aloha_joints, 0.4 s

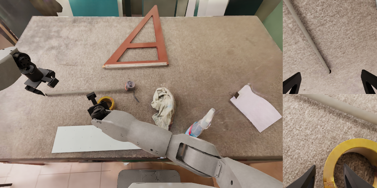R joints -28 3 72 69 -57 -31 -43, 501 313 42, 58 33 -75, 50 -87 0, 41. L joints 59 72 -80 -79 -10 -11 69, 555 551 175, 0 0 -100, -94 34 0, 87. Torso joints -226. Base. Head 0 61. Camera 162 61 796, 49 0 -87, 0 -100 0
[1.037, 1.254, -1.392, -1.382, -0.183, -0.199, 1.206, 0.97, -0.497, 0.058, 1.259, 1.206, -0.993, -0.533, -0.751, 0.45, -0.226, 0.000, 0.000, 0.000, 0.000, 1.059]

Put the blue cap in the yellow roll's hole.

[1.037, 1.254, -1.392, -1.383, -0.183, -0.199, 1.205, 0.95, -0.492, 0.038, 1.263, 1.283, -0.974, -0.506, -0.779, 0.47, -0.226, 0.000, 0.000, 0.000, 0.000, 1.060]
